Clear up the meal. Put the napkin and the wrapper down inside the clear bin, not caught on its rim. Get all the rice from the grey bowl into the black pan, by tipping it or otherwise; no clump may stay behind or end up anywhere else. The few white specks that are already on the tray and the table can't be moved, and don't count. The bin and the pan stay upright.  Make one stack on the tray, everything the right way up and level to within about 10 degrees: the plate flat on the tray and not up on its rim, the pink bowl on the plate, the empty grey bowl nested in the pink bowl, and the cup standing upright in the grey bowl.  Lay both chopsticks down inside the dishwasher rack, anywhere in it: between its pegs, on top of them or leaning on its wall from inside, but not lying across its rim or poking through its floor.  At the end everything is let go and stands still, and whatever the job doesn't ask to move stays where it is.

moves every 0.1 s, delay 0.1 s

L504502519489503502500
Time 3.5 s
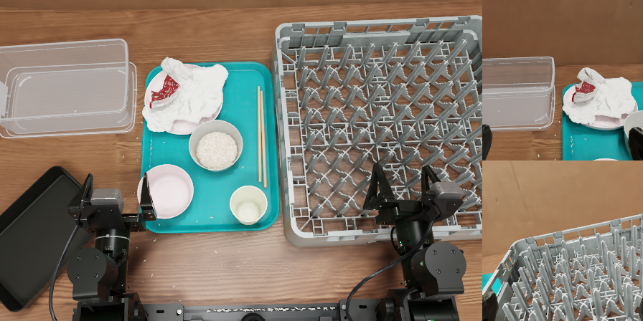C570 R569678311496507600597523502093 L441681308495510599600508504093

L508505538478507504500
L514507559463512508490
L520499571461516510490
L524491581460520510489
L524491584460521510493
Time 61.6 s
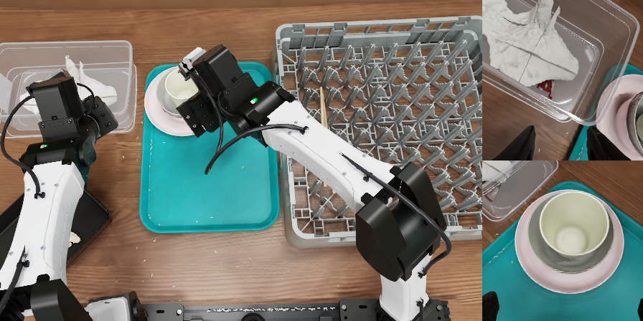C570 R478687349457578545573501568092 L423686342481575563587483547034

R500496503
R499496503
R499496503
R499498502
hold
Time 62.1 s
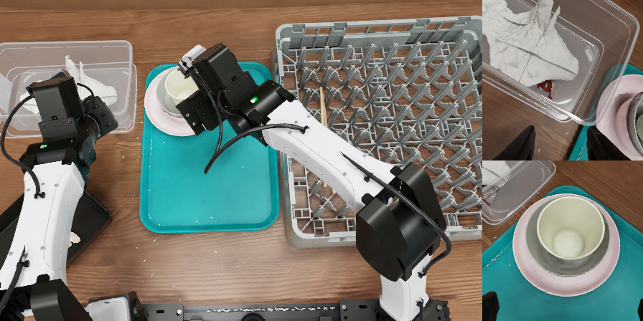C570 R478686350457577547573500568092 L423686342481575563587483547034

hold
hold
hold
hold
hold
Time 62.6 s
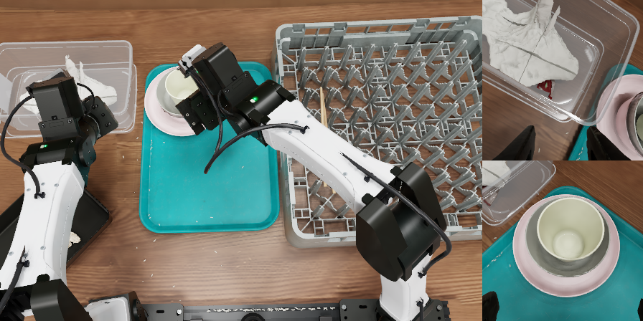C570 R478686350457577547573500568092 L423686342481575563587483547034

hold
hold
hold
hold
hold
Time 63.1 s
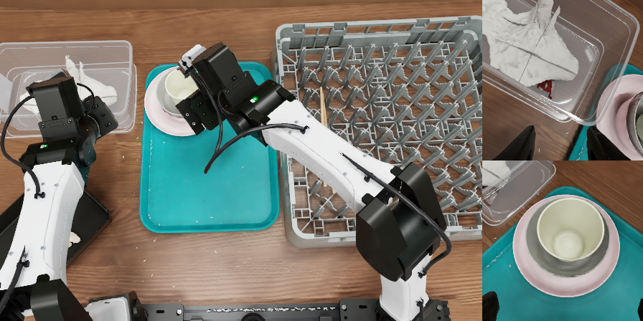C570 R478686350457577547573500568092 L423686342481575563587483547034

hold
hold
hold
hold
hold
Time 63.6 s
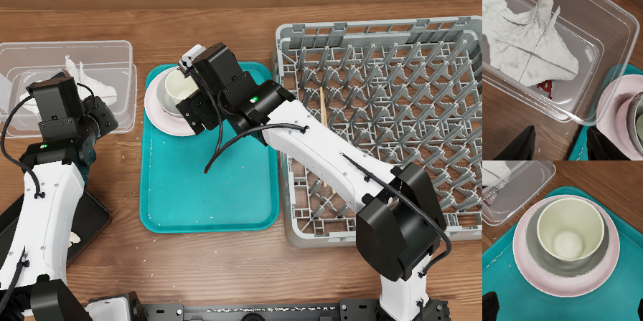C570 R478686350457577547573500568092 L423686342481575563587483547034

done
